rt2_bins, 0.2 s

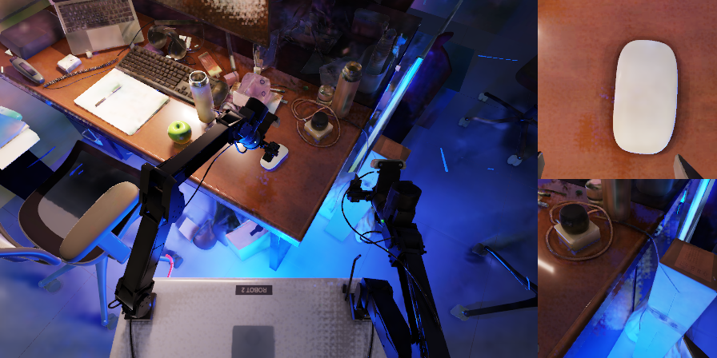R 302 -321 170, 90 -1 -44, -2 -100 0, 86. L 464 -14 84, 36 -27 -90, -60 -80 0, 79. Camera -111 -26 872, 50 -2 -87, 0 -100 2

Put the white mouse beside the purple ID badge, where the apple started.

0 128 128 128 128 128 128 6 124 113 120 127 128 122 28
